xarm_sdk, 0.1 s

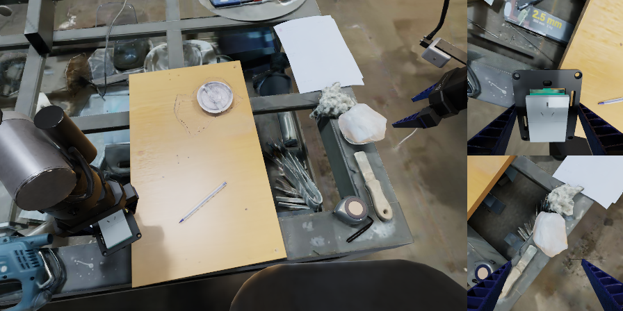R 482 -352 146, 26 41 -88, 70 -70 -12, 103. L 288 288 73, 0 0 -100, 47 -89 0, 82. Camera 134 45 668, 44 -2 -90, -5 -100 0
right.set_servo_cartesian([481.7, -352.0, 145.6, -172.3, -27.9, 41.4])
right.set_gripper_position(845)
left.set_servo_cartesian([287.6, 287.6, 73.4, 180.0, -0.1, 27.7])
left.set_gripper_position(675)

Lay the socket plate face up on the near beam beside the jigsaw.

right.set_servo_cartesian([481.7, -352.0, 145.5, -172.3, -27.8, 41.4])
right.set_gripper_position(850)
left.set_servo_cartesian([256.1, 318.6, 72.2, 180.0, -0.1, 17.3])
left.set_gripper_position(339)
